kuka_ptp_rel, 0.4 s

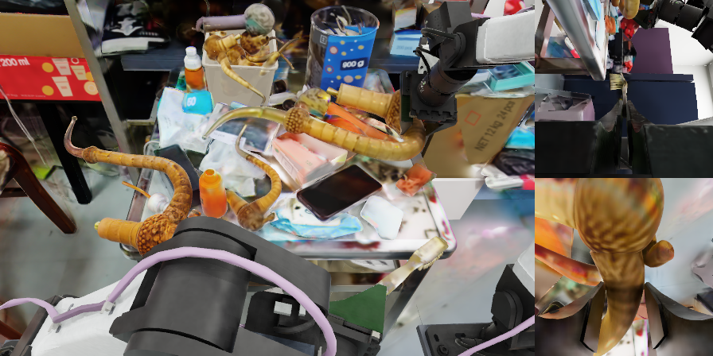R joints 3 104 70 -26 5 9, 413 -281 63, 51 -7 -86, -13 -99 1, 46. L joints -103 135 40 89 -80 -96, 72 -120 50, 92 -39 -1, 1 -1 100, 4. Camera -159 51 550, 67 -4 -74, -4 -100 2

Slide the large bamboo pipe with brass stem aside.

R: PTP_REL {A1 1.09, A2 -1.03, A3 -1.24, A4 0.61, A5 1.11, A6 2.01}
R: GRIP(1.3)
L: GRIP(0.0)
